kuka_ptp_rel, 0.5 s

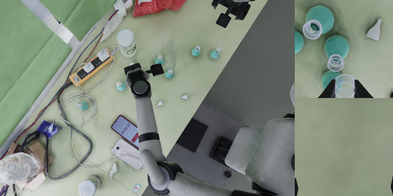R joints -52 98 -68 -106 -3 -3 -56, 293 -464 187, 0 0 -100, 100 -2 0, 89. L joints -55 8 -67 -71 -30 11 -76, 492 -53 117, 0 -1 -100, -73 68 -1, 17. Camera 362 101 1157, 6 -11 -99, -89 -46 0

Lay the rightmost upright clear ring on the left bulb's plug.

L: PTP_REL {A1 1.72, A2 -3.31, A3 0.90, A4 5.53, A5 -2.18, A6 -1.42, A7 1.26}
L: GRIP(5.5)
